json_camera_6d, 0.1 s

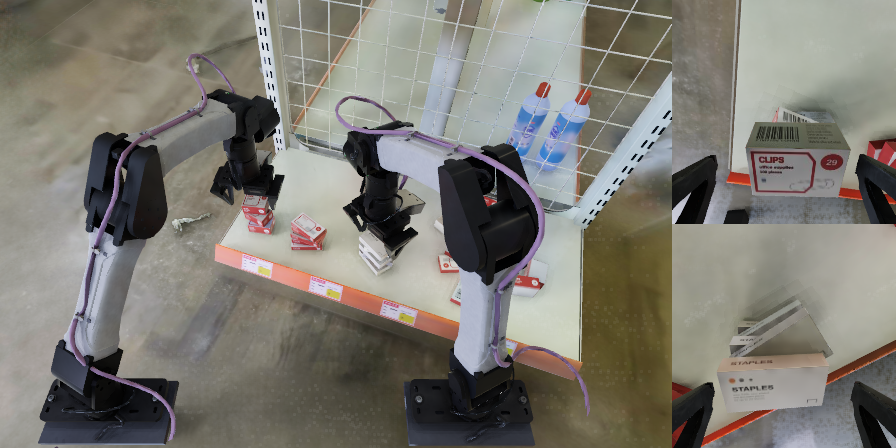R 85 33 860, 3 67 74, 62 57 -54, 90. L -184 -48 933, -1 62 78, 99 11 -8, 90. Camera 789, 0 -60 -80
{"right": {"position": [0.085, 0.033, 0.860], "rotation": [0.786, -0.475, 0.396, 0.618, 0.570, -0.542], "gripper": 0.090}, "left": {"position": [-0.184, -0.048, 0.933], "rotation": [0.137, -0.774, 0.619, 0.991, 0.113, -0.077], "gripper": 0.090}}

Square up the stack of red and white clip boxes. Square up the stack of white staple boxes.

{"right": {"position": [0.083, 0.034, 0.871], "rotation": [0.785, -0.480, 0.392, 0.619, 0.592, -0.517], "gripper": 0.087}, "left": {"position": [-0.179, -0.050, 0.938], "rotation": [0.154, -0.790, 0.594, 0.988, 0.121, -0.095], "gripper": 0.071}}
